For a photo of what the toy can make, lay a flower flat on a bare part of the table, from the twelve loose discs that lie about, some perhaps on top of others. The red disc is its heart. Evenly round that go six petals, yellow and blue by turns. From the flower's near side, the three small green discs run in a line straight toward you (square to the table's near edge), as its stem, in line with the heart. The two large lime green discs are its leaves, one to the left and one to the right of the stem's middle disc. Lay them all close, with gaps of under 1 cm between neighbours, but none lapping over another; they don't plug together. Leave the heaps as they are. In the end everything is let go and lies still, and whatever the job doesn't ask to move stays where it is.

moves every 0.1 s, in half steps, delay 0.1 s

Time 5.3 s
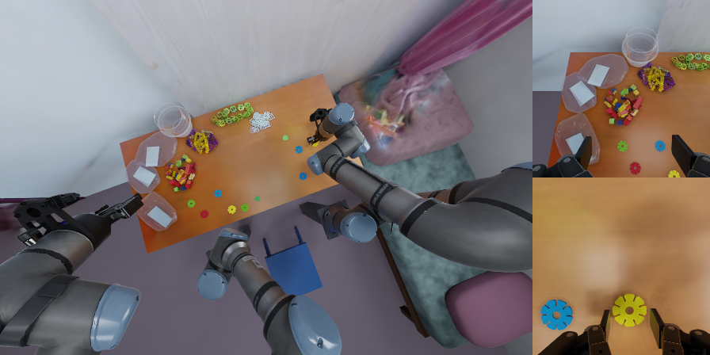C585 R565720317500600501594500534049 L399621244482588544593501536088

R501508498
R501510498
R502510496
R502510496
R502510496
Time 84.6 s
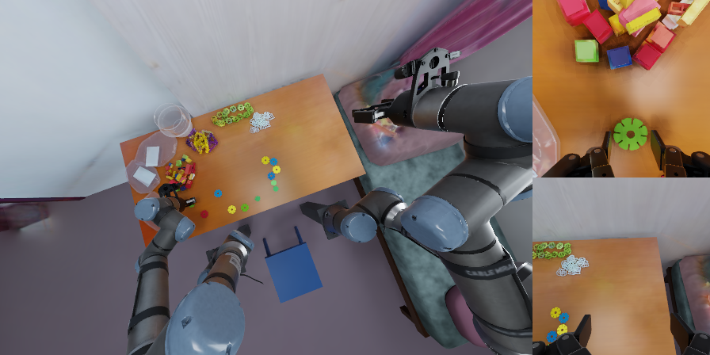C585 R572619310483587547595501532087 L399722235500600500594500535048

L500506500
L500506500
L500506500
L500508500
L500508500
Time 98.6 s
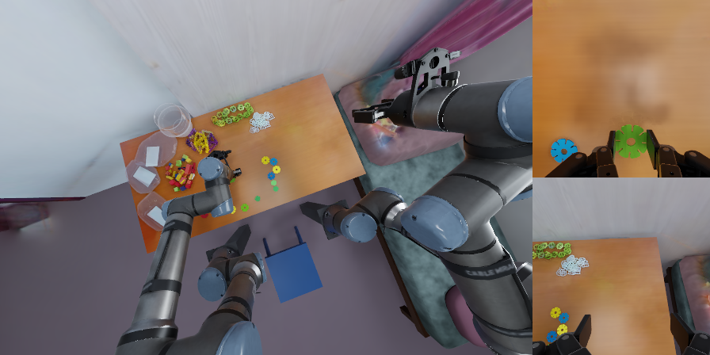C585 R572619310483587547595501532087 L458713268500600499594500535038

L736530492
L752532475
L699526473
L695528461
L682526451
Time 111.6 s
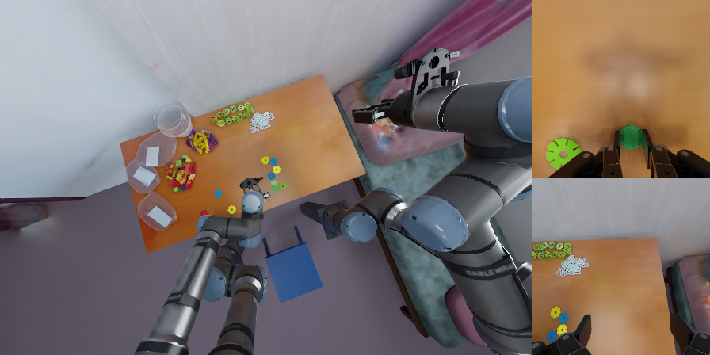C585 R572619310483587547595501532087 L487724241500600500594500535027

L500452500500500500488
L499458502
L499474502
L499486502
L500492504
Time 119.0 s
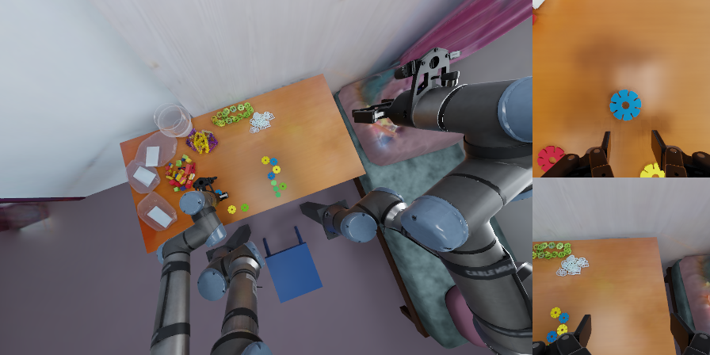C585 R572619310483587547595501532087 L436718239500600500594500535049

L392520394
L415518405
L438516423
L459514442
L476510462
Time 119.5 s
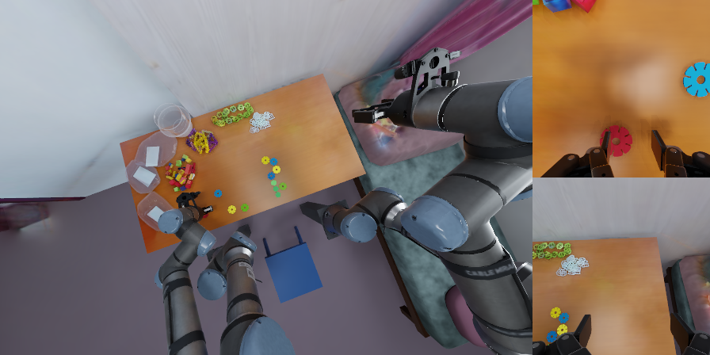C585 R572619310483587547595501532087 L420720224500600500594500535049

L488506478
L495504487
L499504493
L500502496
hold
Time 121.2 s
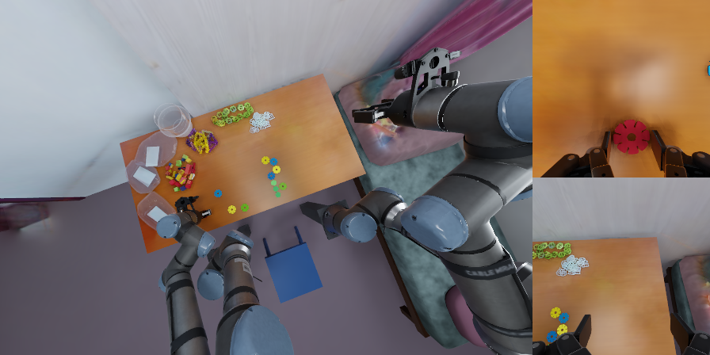C585 R572619310483587547595501532087 L417724221500600500594500535049

L500500500500500500487
L500500500500500500487
L500500500500500500487
hold
L500500500500500500495
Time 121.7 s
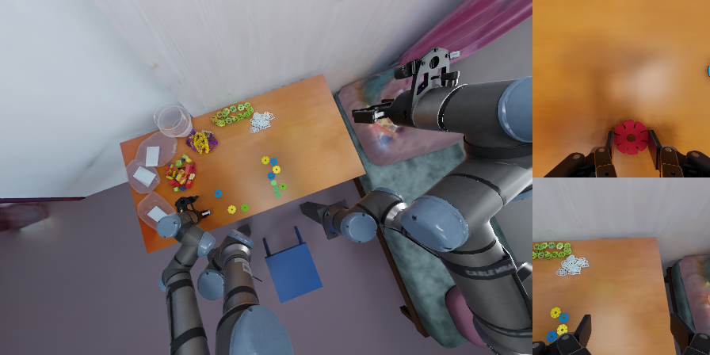C585 R572619310483587547595501532087 L417724221500600500594500535040

hold
hold
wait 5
L500474500500500500486
L500450500
L500450500
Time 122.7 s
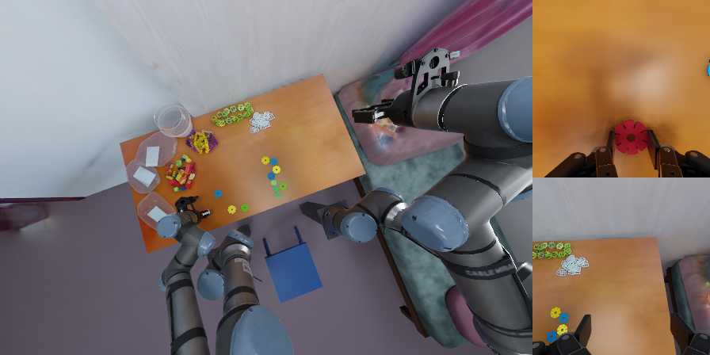C585 R572619310483587547595501532087 L417723221500600500594500535039

L498460499
L500476500
L498486499
L497494501
L497496501
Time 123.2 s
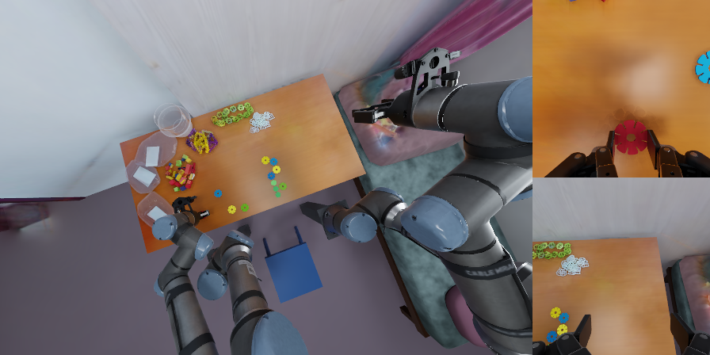C585 R572619310483587547595501532087 L417718221500600500594500535039

hold
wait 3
L502500505
L505494519
L511488543
L520480573
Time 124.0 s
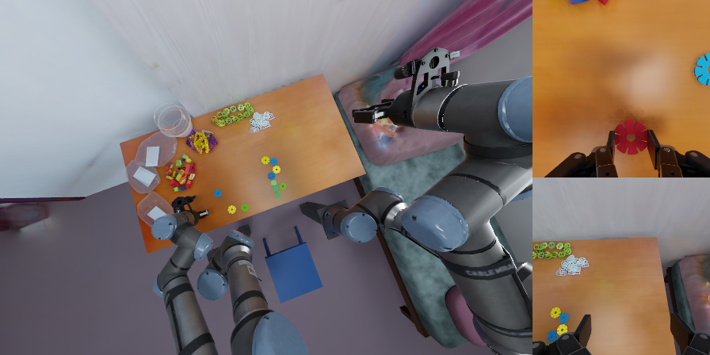C585 R572619310483587547595501532087 L417717221500600500594500535039

L535474605
L555472635
L583474663
L615478685
L651486697
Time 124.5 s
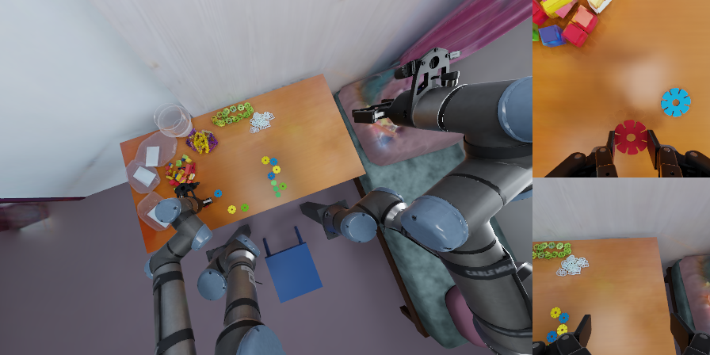C585 R572619310483587547595501532087 L423714238500600500594500535039

L628494653
L658502653
L690512649
L729522647
L692520613
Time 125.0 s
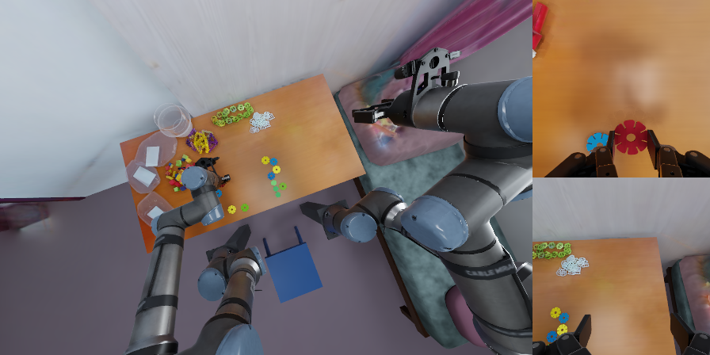C585 R572619310483587547595501532087 L445712263500600500594500535039

L712528599
L726534581
L738538567
L736542551
L711538534
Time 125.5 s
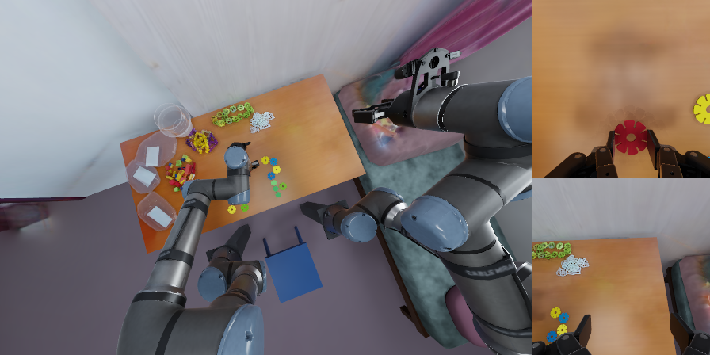C585 R572619310483587547595501532087 L477717279500600500594500535039

L663532519
L608522510
L564514502
L534508501
L517504500
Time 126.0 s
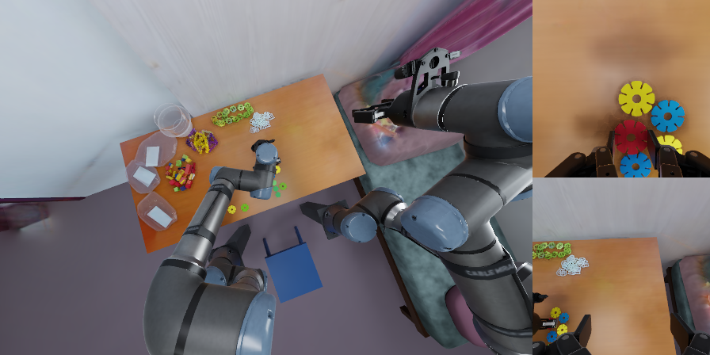C585 R572619310483587547595501532087 L500721282500600500594500535039

L509502499
L504502500
hold
hold
hold
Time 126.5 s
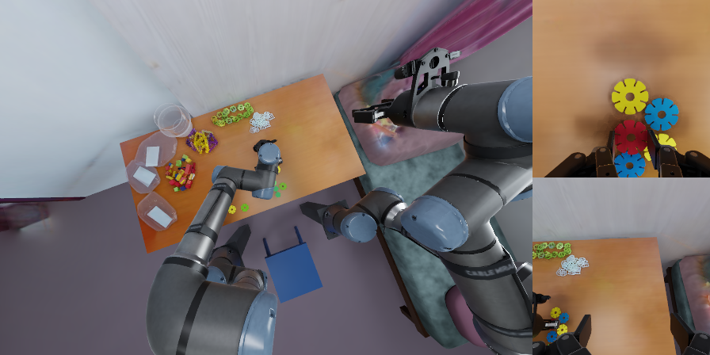C585 R572619310483587547595501532087 L502721282500600500594500535039

hold
L498506499
L498510499
L498514499
L496514498
L496512498
L496508498
L498504499500500500514
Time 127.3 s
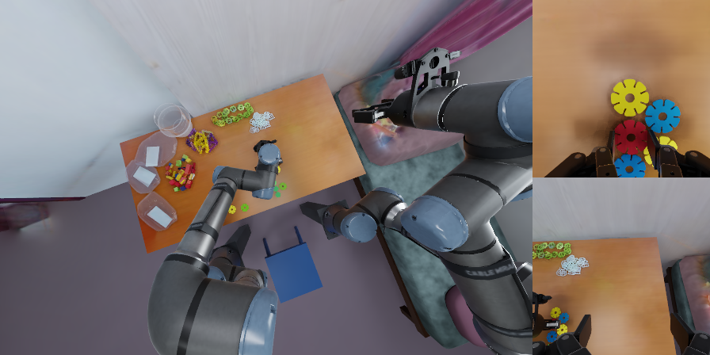C585 R572619310483587547595501532087 L502723282500600500594500535039

L498502499500500500509
L498502499500500500509
L499502497500500500509
L499502497500500500507
hold
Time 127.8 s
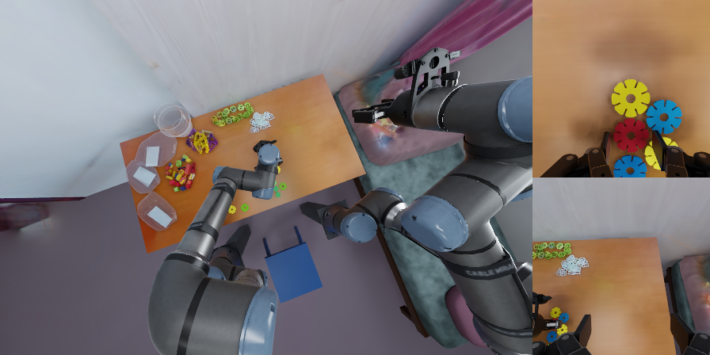C585 R572619310483587547595501532087 L501723282500600500594500535049

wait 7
L499478502
L499458502
L499460502
L499468502
L500480500
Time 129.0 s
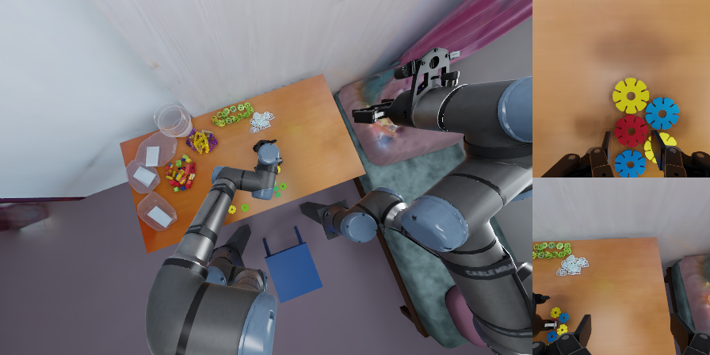C585 R572619310483587547595501532087 L501720282500600500594500535048

L500490500
L500494500
hold
hold
hold
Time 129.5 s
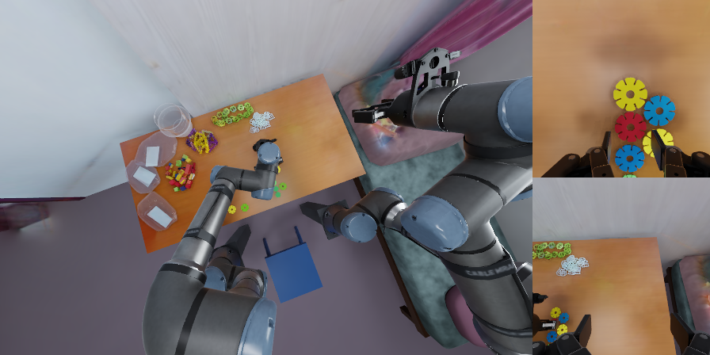C585 R572619310483587547595501532087 L501718282500600500594500535048

L500504500
L500504500
hold
L500504500
hold
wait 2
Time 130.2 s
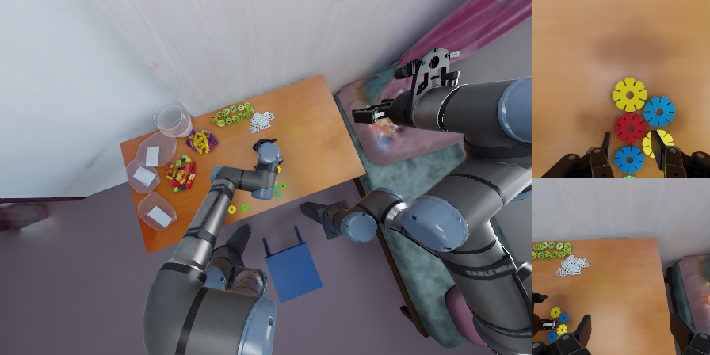C585 R572619310483587547595501532087 L501718282500600500594500535048

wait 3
L486498498
L446498495
L389496485
L329494469
L276496446
L242500417
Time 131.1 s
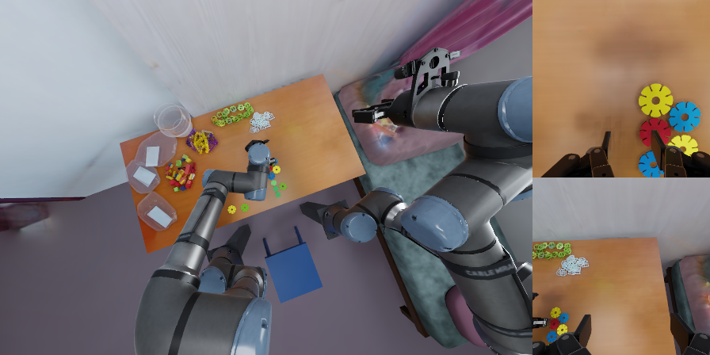C585 R572619310483587547595501532087 L490718280500600500594500535048

L294500427
L294504406
L305510386
L308514366
L325518357
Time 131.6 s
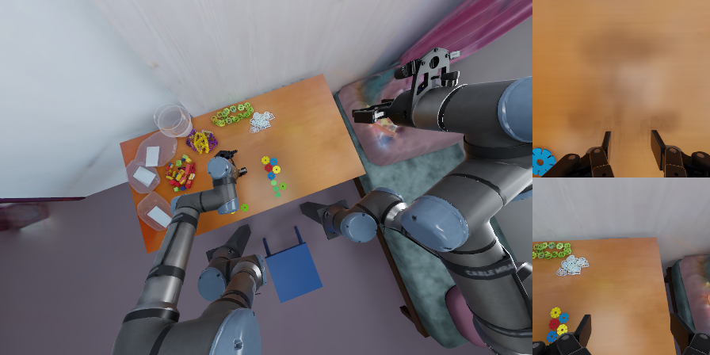C585 R572619310483587547595501532087 L456719268500600500594500535048

L358518367
L398516394
L438510429
L466506460
L482502480
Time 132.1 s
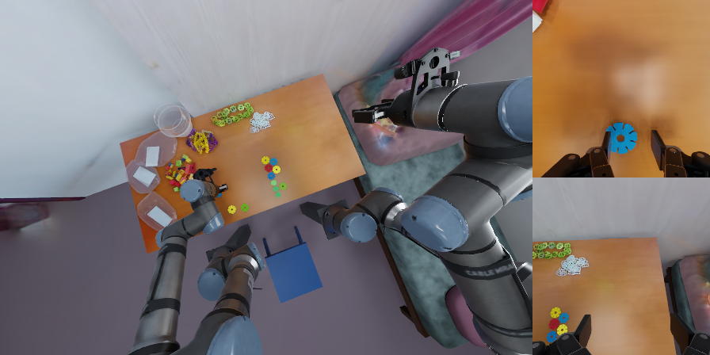C585 R572619310483587547595501532087 L436721250500600500594500535048

L492500493
L497500497
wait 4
L500506500
L498512499
L498518499
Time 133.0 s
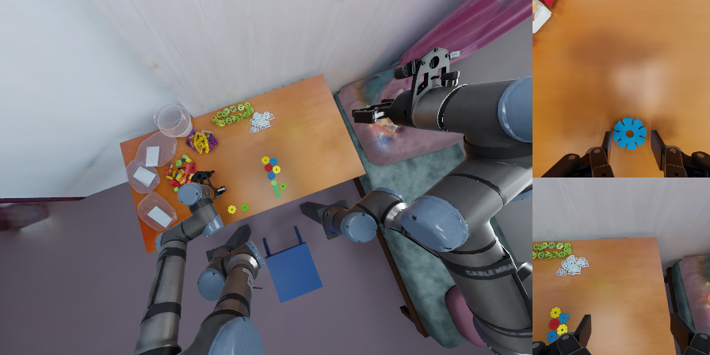C585 R572619310483587547595501532087 L435721248500600500594500535048

L499518497
L499514497
L499510497
L500506500
L500504500
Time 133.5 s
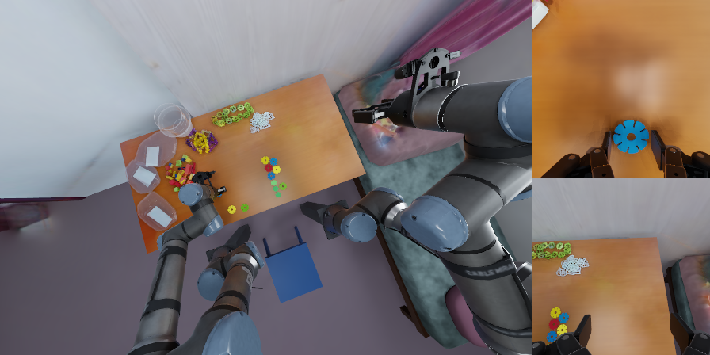C585 R572619310483587547595501532087 L434723248500600500594500535048

hold
hold
L500500500498500499487
L500500500500500500487
L500498500500500500487
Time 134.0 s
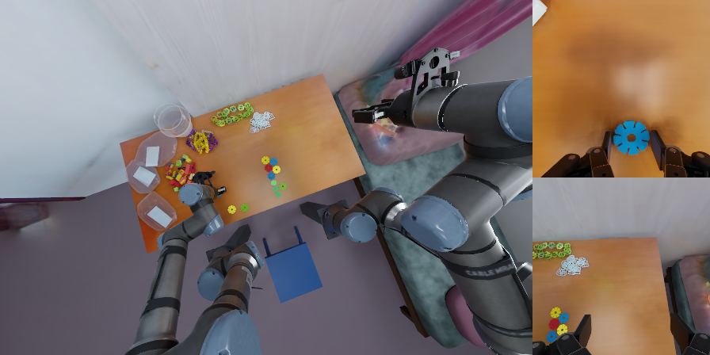C585 R572619310483587547595501532087 L434724248500600500594500535048

hold
L500498500500500500495
hold
hold
hold
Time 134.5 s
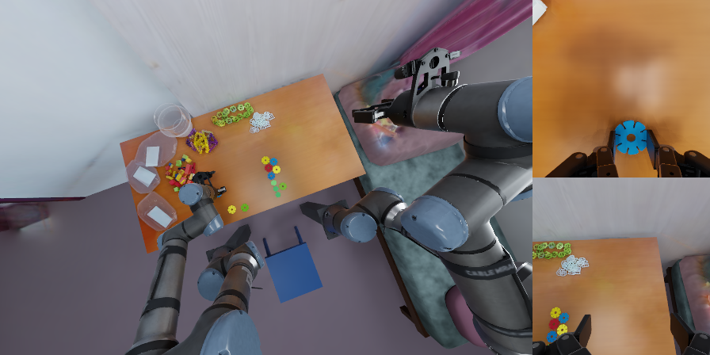C585 R572619310483587547595501532087 L434724248500600500594500535038

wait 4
L500476500500500500488
L500452500500500500488
L500454500500500500488
L500462500
L500476500
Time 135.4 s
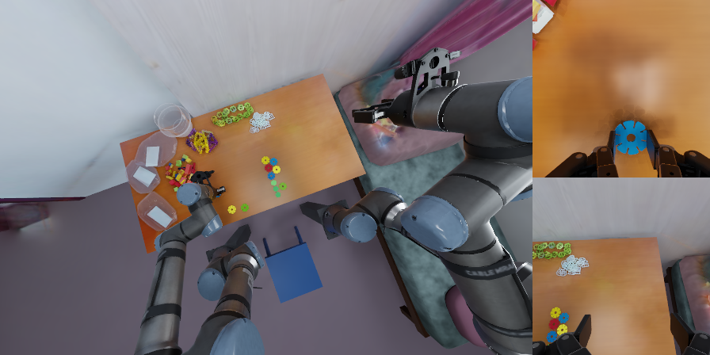C585 R572619310483587547595501532087 L434720248500600500594500535038

L500488500
L500494500
hold
hold
hold
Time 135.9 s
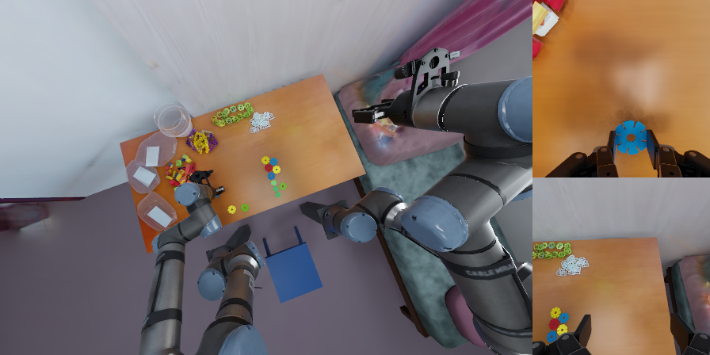C585 R572619310483587547595501532087 L434718248500600500594500535038

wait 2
L507500509
L527498539
L561494579
L606494621
L659498655
L711506670
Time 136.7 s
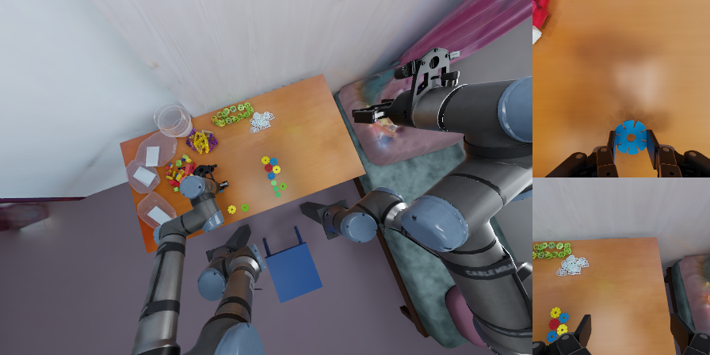C585 R572619310483587547595501532087 L440717256500600500594500535038

L679508633
L707518623
L719524604
L721528588
L691526567
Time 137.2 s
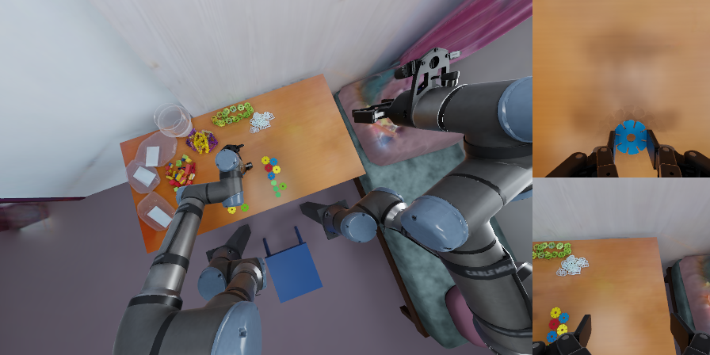C585 R572619310483587547595501532087 L470718277500600500594500535038

L637520541
L584514521
L546508510
L522506505
L510504502
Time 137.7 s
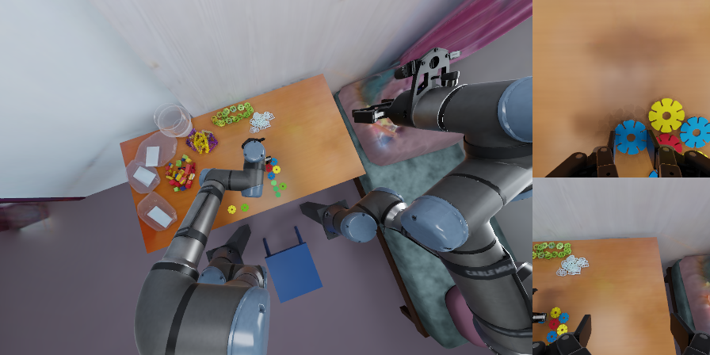C585 R572619310483587547595501532087 L489721284500600500594500535038

L502502501
hold
hold
L496500498
hold
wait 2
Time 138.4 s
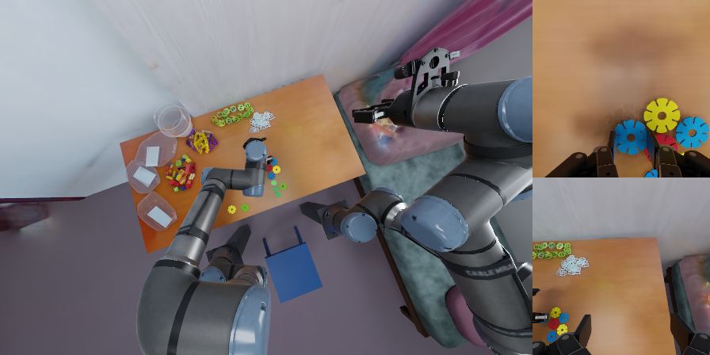C585 R572619310483587547595501532087 L490721284500600500594500535038

hold
hold
L502504501
L502510501
L502514501
L502516501
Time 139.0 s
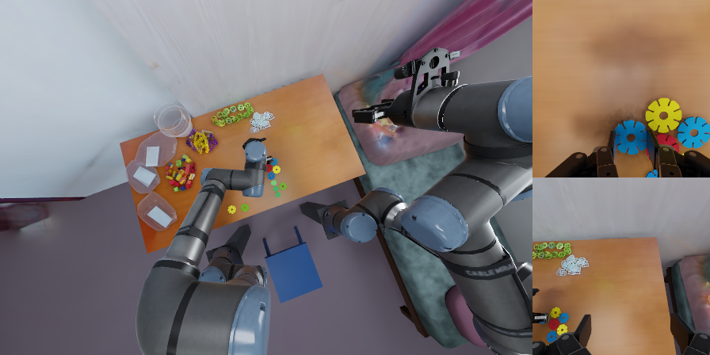C585 R572619310483587547595501532087 L490721284500600500594500535038

L502512501
L502508501
L502506501500500500514
L502504501500500500511
L503504499500500500511
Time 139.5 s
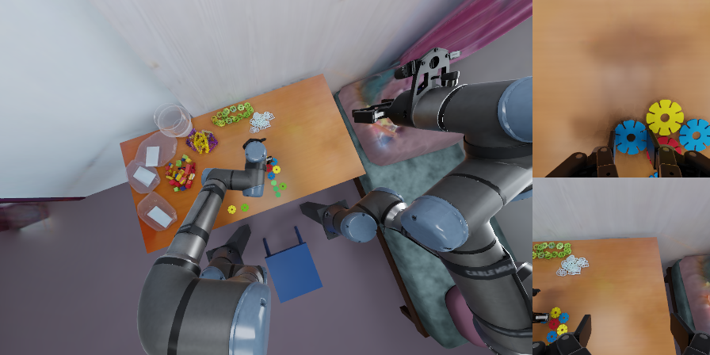C585 R572619310483587547595501532087 L490723284500600500594500535038

L503504499500500500511
L503502499500500500508
hold
hold
hold
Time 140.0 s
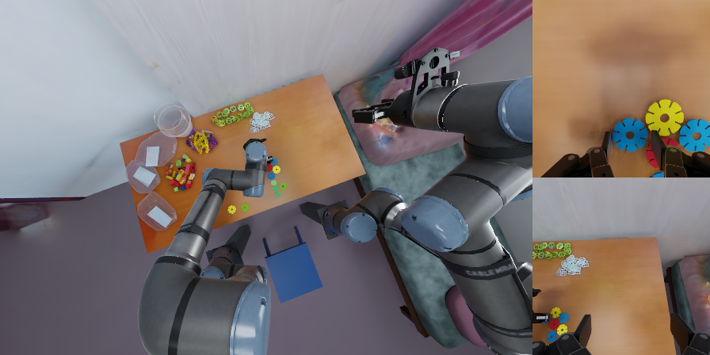C585 R572619310483587547595501532087 L490723284500600500594500535049

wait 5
L498480499
L498460499
L498460499
L499466502
L499478502
L498488504
L499494502
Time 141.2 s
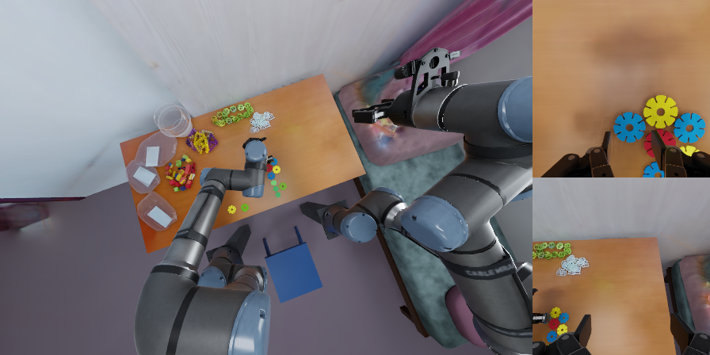C585 R572619310483587547595501532087 L490718284500600500594500535048

hold
hold
L500504500
L500504500
L500504500
L500504500
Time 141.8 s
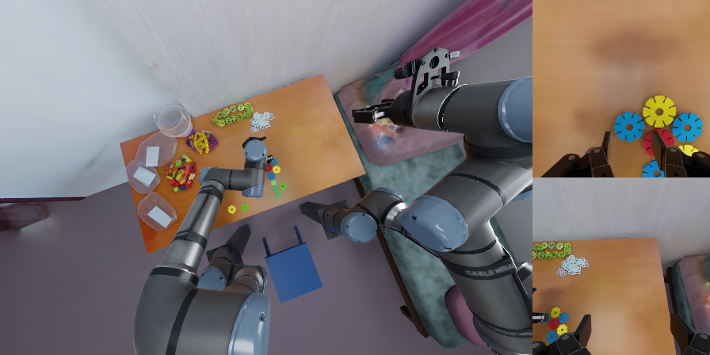C585 R572619310483587547595501532087 L490718284500600500594500535048

L500504500
hold
hold
hold
hold
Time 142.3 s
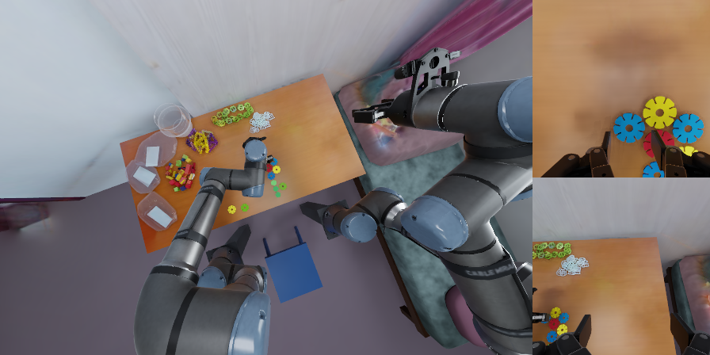C585 R572619310483587547595501532087 L490718284500600500594500535048

hold
L485496490
L445486460
L393474413
L344468359
L316474304
L352482332
L362500303
